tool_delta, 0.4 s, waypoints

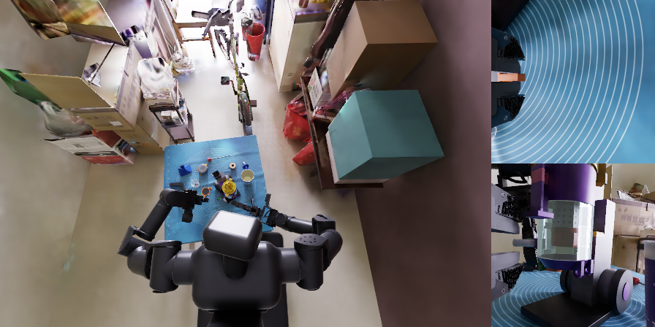R -82 1231 211, -93 2 37, 5 100 6, 22. L -275 1283 245, 13 97 19, -98 9 20, 10. Camera 1341, -1 94 35, 100 1 0

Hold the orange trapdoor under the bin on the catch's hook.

R500500500500500500502 L498497485518511471490
